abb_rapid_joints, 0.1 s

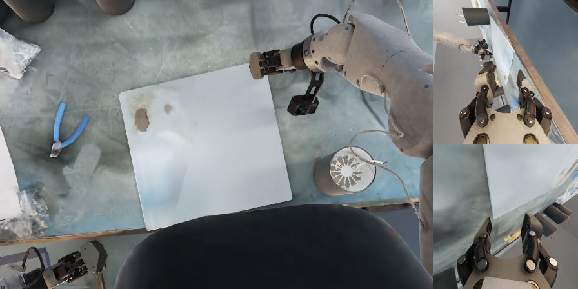R joints -174 81 99 -52 -90 31 -28, 514 -121 40, 13 60 -79, -19 80 57, 64. L joints 83 -10 -11 -95 155 52 4, 131 262 72, 34 -86 -38, -15 35 -93, 40. Camera 193 12 1015, 15 -1 -99, -9 -100 0
T_ROB_R: MoveAbsJ [-173.8,81.3,99.5,-51.8,-90.0,31.0,-28.1], vmax, fine, tool0;
T_ROB_R: g_MoveTo 63.9;
T_ROB_L: MoveAbsJ [83.0,-9.7,-10.9,-95.2,154.9,52.4,4.3], vmax, fine, tool0;
T_ROB_L: g_MoveTo 40.5;

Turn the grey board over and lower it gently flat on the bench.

T_ROB_R: MoveAbsJ [-174.3,81.5,99.6,-51.7,-89.8,30.6,-28.3], vmax, fine, tool0;
T_ROB_R: g_MoveTo 62.7;
T_ROB_L: MoveAbsJ [83.1,-9.8,-11.0,-95.0,155.7,52.7,3.6], vmax, fine, tool0;
T_ROB_L: g_MoveTo 39.2;
